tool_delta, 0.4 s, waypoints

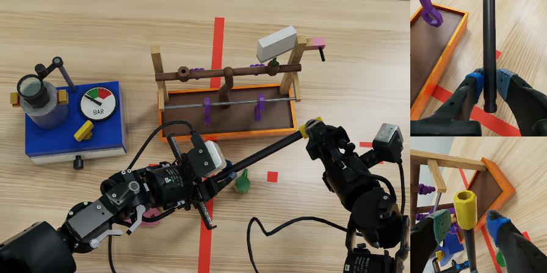R 178 777 277, -27 53 81, 47 80 -37, 36. L 41 825 227, 79 51 34, 41 -2 -91, 14. Camera 910, 0 94 33, 100 0 0

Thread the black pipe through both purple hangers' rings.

R498499506500500500464 L501501500500501500486
